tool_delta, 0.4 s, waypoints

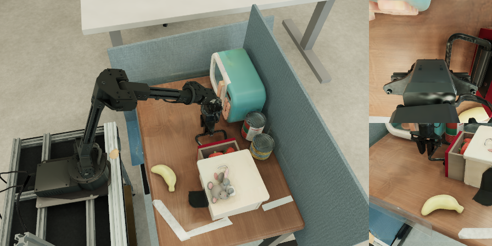R 68 765 489, -2 100 1, 27 2 -96, 20. Camera 801, 0 83 55, 100 0 0

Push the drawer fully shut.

R501557499498502502500
